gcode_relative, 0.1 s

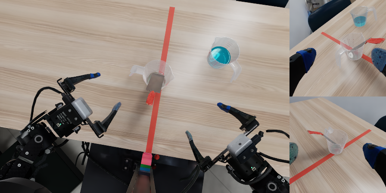R 207 -120 229, 63 75 -21, 77 -63 7, 93. L 235 121 220, 75 -62 -24, -66 -70 -27, 82. Camera 144 9 758, 17 4 -99, 19 -98 -1

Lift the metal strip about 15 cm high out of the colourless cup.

T2 G91 G1 X1.8 Y0.2 Z-6.6 A1.9 B-1.2 C-3.4 S71.0
